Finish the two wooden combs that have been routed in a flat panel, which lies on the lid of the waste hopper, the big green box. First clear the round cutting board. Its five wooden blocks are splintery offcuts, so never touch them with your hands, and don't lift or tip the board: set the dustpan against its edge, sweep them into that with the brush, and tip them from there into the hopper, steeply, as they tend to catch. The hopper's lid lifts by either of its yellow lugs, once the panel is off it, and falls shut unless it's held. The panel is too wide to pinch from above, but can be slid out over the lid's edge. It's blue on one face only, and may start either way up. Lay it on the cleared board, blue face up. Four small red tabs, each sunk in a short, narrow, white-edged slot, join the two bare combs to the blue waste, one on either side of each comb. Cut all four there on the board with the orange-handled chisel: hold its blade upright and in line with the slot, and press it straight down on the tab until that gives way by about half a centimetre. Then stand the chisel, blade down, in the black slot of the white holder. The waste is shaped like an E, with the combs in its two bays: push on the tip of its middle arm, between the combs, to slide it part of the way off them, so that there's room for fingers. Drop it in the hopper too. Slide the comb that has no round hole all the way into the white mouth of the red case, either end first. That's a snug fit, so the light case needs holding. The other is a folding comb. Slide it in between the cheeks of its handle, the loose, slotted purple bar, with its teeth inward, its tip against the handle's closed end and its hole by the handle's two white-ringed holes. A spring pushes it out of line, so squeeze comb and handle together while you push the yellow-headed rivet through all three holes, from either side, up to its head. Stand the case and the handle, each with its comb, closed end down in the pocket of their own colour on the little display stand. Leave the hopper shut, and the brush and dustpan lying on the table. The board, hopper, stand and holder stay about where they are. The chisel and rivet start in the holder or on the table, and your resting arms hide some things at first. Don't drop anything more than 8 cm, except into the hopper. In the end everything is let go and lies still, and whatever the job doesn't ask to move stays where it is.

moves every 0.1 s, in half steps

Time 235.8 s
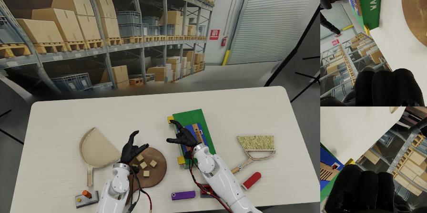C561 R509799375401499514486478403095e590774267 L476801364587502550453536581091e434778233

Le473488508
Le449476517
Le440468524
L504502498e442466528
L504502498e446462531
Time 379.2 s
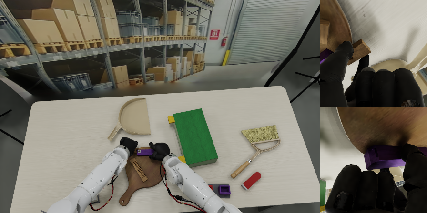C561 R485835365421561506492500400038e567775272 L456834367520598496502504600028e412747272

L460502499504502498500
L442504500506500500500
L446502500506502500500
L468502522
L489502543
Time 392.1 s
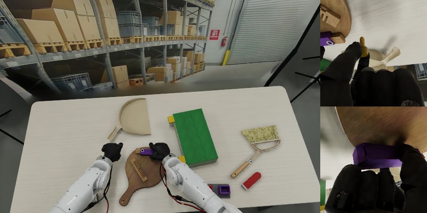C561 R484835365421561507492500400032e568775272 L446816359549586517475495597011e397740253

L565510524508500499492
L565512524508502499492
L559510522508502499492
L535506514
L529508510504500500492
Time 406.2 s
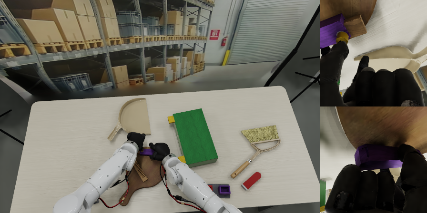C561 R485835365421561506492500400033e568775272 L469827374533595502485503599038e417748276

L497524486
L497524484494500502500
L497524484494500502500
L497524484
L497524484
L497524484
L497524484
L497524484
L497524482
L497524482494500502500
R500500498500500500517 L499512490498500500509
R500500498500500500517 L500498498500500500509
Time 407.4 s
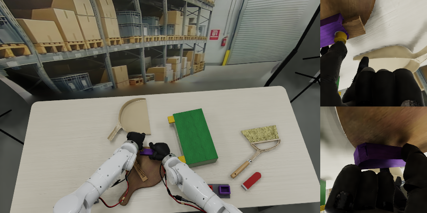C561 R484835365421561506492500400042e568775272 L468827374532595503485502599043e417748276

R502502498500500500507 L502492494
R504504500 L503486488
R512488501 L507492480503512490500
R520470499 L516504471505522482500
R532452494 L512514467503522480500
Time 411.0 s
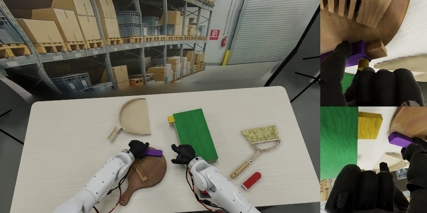C561 R517811353425566505496502400045e603771258 L474835366548587498507498600032e415752271

R571500487502494504500 L498502498498500500472
R573498489502496504500
R573498489502496504500 L498482500
R571498489502496504500 L498460500
R569500489500496504500 L514436499508508499490
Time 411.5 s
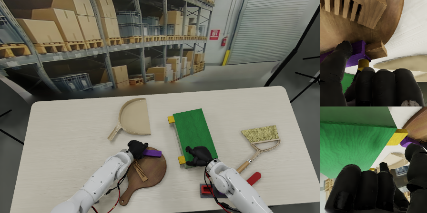C561 R534810350421561502500504400046e616764251 L473832364547588496508500600032e413750271

R565500488500496504500 L530422496514518497490
R547502493 L526444496512516499490
R549504491502496500500 L531458492514522499490
R559500488502494504500 L539460485518532497490
R575504489500494502500 L543458483520534497490
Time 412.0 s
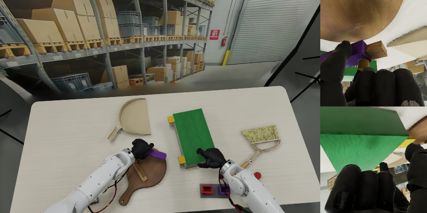C561 R548810348419558499504505400046e624757247 L481821361547588497529488595032e409746269

R573504487500494500500 L543458483518534497490
R573506489502494498500 L547458481518534497490
R573508487502492498500 L545458483520532499490
R573510487502492496500 L551460479522532503490
R573510487502492494500 L558460478522532505490
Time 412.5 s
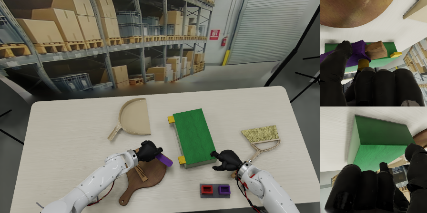C561 R565810345419559495512507401046e630748245 L492813355544590498556474579032e408744271

R571512487502490494500 L564460474520530507490
R571512487503490492500 L568464474519528509490
R571516487503490488500 L570468475519524513490
R569516487503488486500 L570470477519520515490
R567518486505486486500 L574472475519518517490e519506517
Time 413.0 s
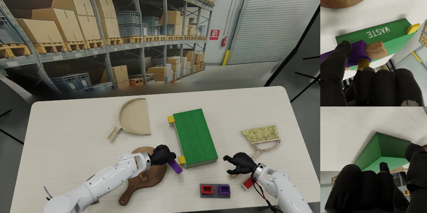C561 R582814341426566488523509403046e634742245 L507807349531595505575472560032e411742275

R569520487505486484500 L574474475519516517490e523508520
R567522486505486480500 L576476475517514517490
R565524486505484478500 L574478475519512519490
R561528486506484476500 L574480475519510521490
R561530488508484474500 L574482473517510521490
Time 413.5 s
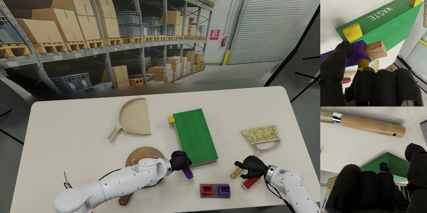C561 R599820337442580483539509408046e635739246 L524804343512598518585481549031e420744282

R559528486508482474500 L576482473519510521490
R559528484508482472500e505482512 L574482475519510521490
R559530486508482472500e505482514 L574484473517510521490
R559532484506480472500 L574484475519508523490
R551524489505484478500 L574486473519510523490
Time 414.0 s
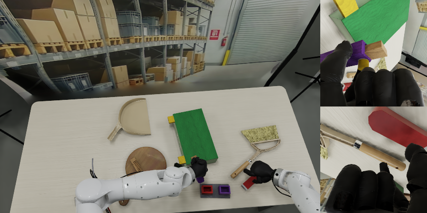C561 R614828333466592481556503417046e636737248 L541802337492594533591493541031e436744291

R541518493505488482500 L572486475517510521490
R528514494505492486500 L568488478519510519490
R518510495503494490500 L570488477519512519490
R512506497500496494500 L566492474519514517490e572504507
R508504499500498496500 L566490474521518511490e564504502
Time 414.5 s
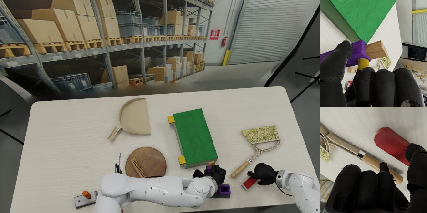C561 R620831332476595482561500421046e636736249 L558799331481584550595503531031e455744296

R504502500 L564496468520522507490
L564496466520526505490
L558496470520526501490
L548496473518524499490
L538498478514520499490
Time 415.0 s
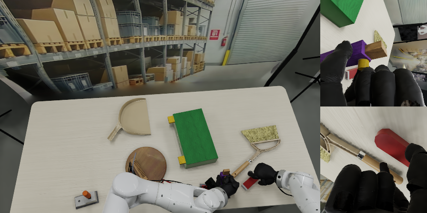C561 R620831332477596482561500421046e636736249 L572799324491574567599502511031e465743296

L529502484510518497490
L525504488508514497490
L521504489506510498490
L519502489506510498490
L517502491506510498490
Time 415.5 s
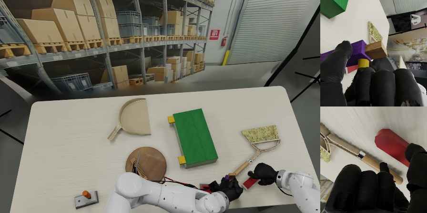C561 R620831332477596482561500421046e636736249 L577800321499569573600500501031e467743296

L513502493504506500490
L508504497
L504508498
L502510500
L504504498
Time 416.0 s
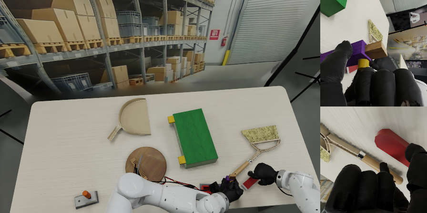C561 R620831332477596482561500421046e636736249 L578802320500568574600501499031e468743296

L504500498
L504498496
L504498496
L504496496
L504496496
L504496498
L504498498
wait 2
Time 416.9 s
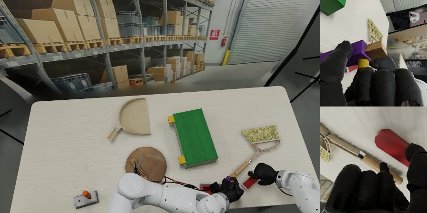C561 R620831332477596482561500421046e636736249 L578802320500568573600501499031e468744296

hold
R500506500 L498504500498502496490
R500512500 L498508500499502492490
R496514500 L494514500
R496514500 L496516498
R496508502 L498510502
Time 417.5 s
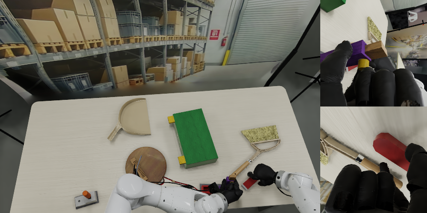C561 R620834331478596482561499421046e635738249 L579804320504568573600497498031e467745295

R496508502 L498508502
R496512502 L498510502
R496516500 L498510504
R496514502502498502500 L500508506
R496508502 L500506504
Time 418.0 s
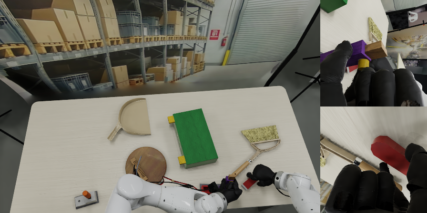C561 R620837332478596482562500421046e634741250 L578805321504568573600497498031e467745295

R496506502 L500506502
R496506500 L498506502502500500490
R496506500 L498508500504500500490
R496504500 L498510496506500500490
R498502502 L499512492508500501490
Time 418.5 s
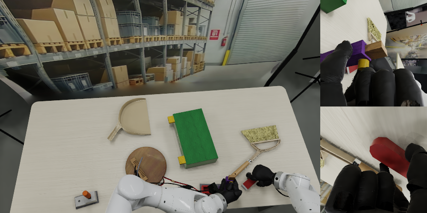C561 R620838332477596482562500421046e633742251 L579806320504566575600496497031e468746295

R498502502 L497514488510498501490
L497512488510498501490
R496500500 L497514488508500501490
R496500498 L499514490510500501490
R496500498 L497516490508500503490
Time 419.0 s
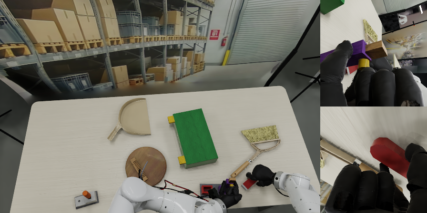C561 R620838332477596482562500421046e633742251 L579807318505558581600495498031e470748293

L495520490508500503490
L495524490508500503490
L499518492508500501490
L499516492506500500490
L496518494506500500490
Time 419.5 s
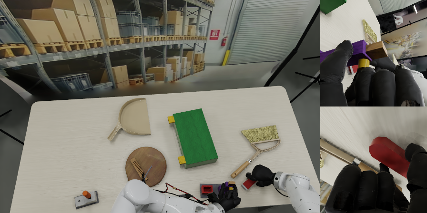C561 R620838332477596482562500421046e633742251 L578811316505552585600496497030e472751291

L496516496506500500490
L496516496506498502490e501520486
L498516496e501522484
L498518498502498500490
L496510502
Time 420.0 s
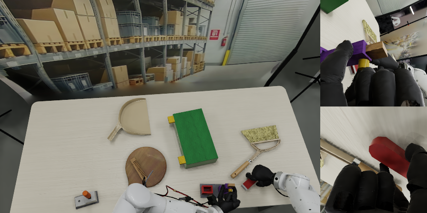C561 R620838332477596482562500421046e633742251 L578814315504549587600496497030e472754289

L498506500
hold
hold
R500500502500500500460 L498502502500500500523
R500500502500500500460 L498502502500500500523
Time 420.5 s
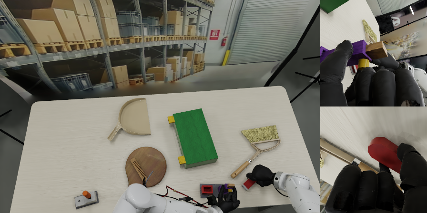C561 R620838332477596482562500421031e633742251 L578815315504549587600496497038e472754288

R500500500500500500473 L498500500500500500517
R500500500498500500473
R500500500500500500473
hold
hold
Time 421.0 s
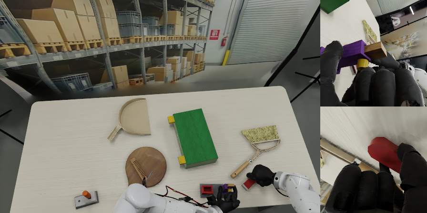C561 R620838332477596482562500421031e633742251 L578815315504549587600496497047e472754289

hold
hold
L499472492
L499444484
L503438480
L489440481490500493500
